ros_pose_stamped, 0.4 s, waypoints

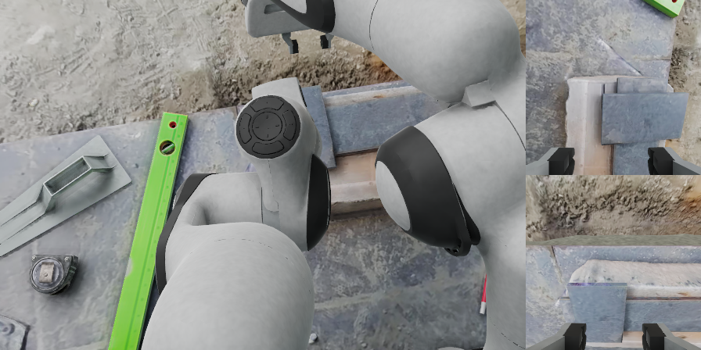R 581 -63 191, -48 0 -88, 0 -100 0, 40. L 387 -8 208, 19 -21 -96, 98 4 19, 51. Camera 105 96 1059, 29 -5 -96, -17 -99 0
right_pose: {position: {x: 0.5806, y: -0.0631, z: 0.1908}, orientation: {x: 0.969, y: 0.000, z: -0.247, w: 0.001}}
right_gripper: {position: 0.0401}
left_pose: {position: {x: 0.3875, y: -0.0080, z: 0.2078}, orientation: {x: 0.693, y: 0.706, z: -0.008, w: 0.143}}
left_gripper: {position: 0.0512}

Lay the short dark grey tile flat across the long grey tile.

finished: true
